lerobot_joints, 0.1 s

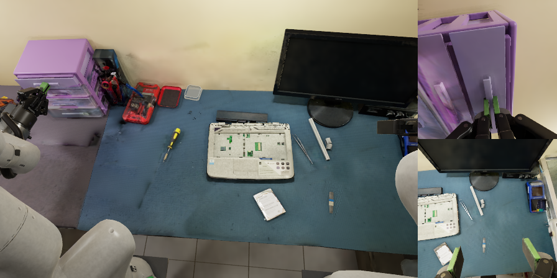R joints -2 -64 -7 -160 -4 126 -6, 349 -361 412, 50 -1 -87, 3 -100 2, 88. L joints 54 28 -3 -120 -112 105 63, 580 680 230, 98 -21 0, 0 0 100, 7. Camera -3 -5 983, 47 10 -88, 9 -99 -7
{"right_j1.pos": -2.3, "right_j2.pos": -64.1, "right_j3.pos": -6.8, "right_j4.pos": -160.3, "right_j5.pos": -3.6, "right_j6.pos": 126.1, "right_j7.pos": -6.4, "right_grip.pos": 100, "left_j1.pos": 53.9, "left_j2.pos": 28.0, "left_j3.pos": -2.7, "left_j4.pos": -120.3, "left_j5.pos": -112.3, "left_j6.pos": 105.0, "left_j7.pos": 62.6, "left_grip.pos": 8}

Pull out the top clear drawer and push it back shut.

{"right_j1.pos": -2.3, "right_j2.pos": -64.1, "right_j3.pos": -6.8, "right_j4.pos": -160.3, "right_j5.pos": -3.6, "right_j6.pos": 126.1, "right_j7.pos": -6.4, "right_grip.pos": 100, "left_j1.pos": 53.8, "left_j2.pos": 28.4, "left_j3.pos": -2.9, "left_j4.pos": -119.9, "left_j5.pos": -112.6, "left_j6.pos": 105.0, "left_j7.pos": 62.5, "left_grip.pos": 0}
